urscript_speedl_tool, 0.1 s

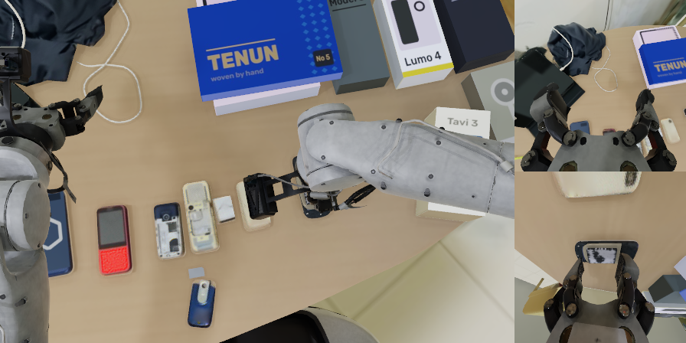R 102 876 185, 1 100 -1, -20 1 98, 61. L -293 690 288, -3 56 83, 100 0 3, 120. Camera 910, 0 97 24, 100 0 0

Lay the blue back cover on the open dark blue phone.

speedl(in_tool([0.018, -0.006, -0.126, -0.02, 0.02, 0.01]), a=5) # right
rq_move(123) # right
speedl(in_tool([-0.155, 0.093, -0.077, -0.03, -0.26, 0.07]), a=5) # left
rq_move(10) # left
